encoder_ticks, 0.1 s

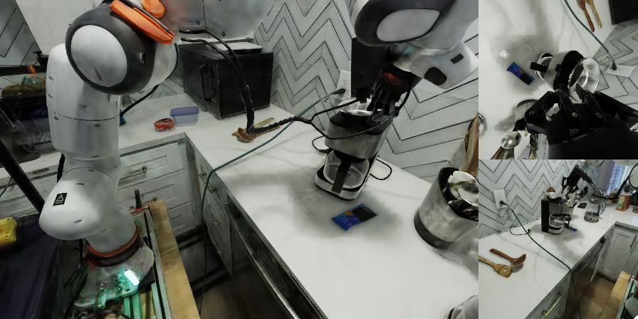R joints -14 19 -16 -74 36 99 10, 678 -192 297, 33 38 -86, 59 63 50, 36. Camera 147 -484 516, 37 73 -58, 89 -46 -2
1892,2259,1862,1204,2456,3174,2159,36

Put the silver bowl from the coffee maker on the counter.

1908,2232,1864,1149,2448,3216,2153,35
